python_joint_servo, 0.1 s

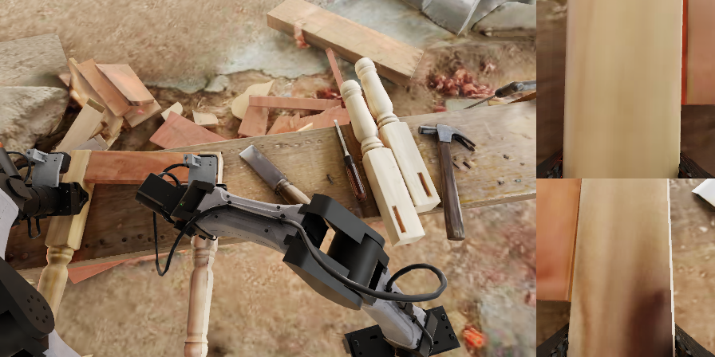R joints 48 127 95 -39 32 58, 391 55 37, 57 -16 -81, -26 -96 0, 47. L joints 18 121 87 -37 18 29, 462 345 29, 39 -21 -90, -27 -96 10, 49. Camera 49 10 799, 41 -11 -91, -26 -97 0
right.servo_j([0.846, 2.218, 1.657, -0.681, 0.553, 1.008])
right.gripper.move(0.047)
left.servo_j([0.321, 2.112, 1.516, -0.639, 0.319, 0.510])
left.gripper.move(0.049)

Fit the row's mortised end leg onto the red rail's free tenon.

right.servo_j([0.864, 2.240, 1.683, -0.639, 0.535, 1.018])
right.gripper.move(0.003)
left.servo_j([0.274, 2.077, 1.482, -0.626, 0.277, 0.549])
left.gripper.move(0.007)
